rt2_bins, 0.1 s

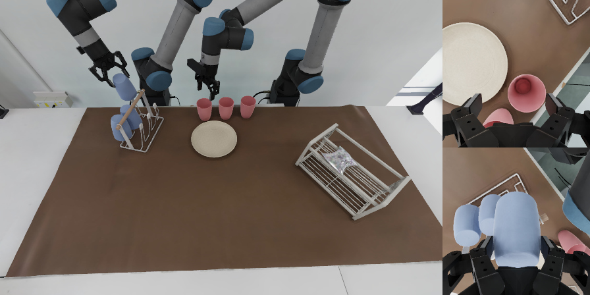R 267 -438 266, 14 33 -93, -72 68 13, 62. L 261 -79 186, 12 -15 -98, -78 -62 0, 85. Camera 985 -38 801, -57 3 -82, 3 100 2

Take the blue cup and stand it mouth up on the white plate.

0 136 143 128 133 148 118 189 133 130 137 115 118 128 0
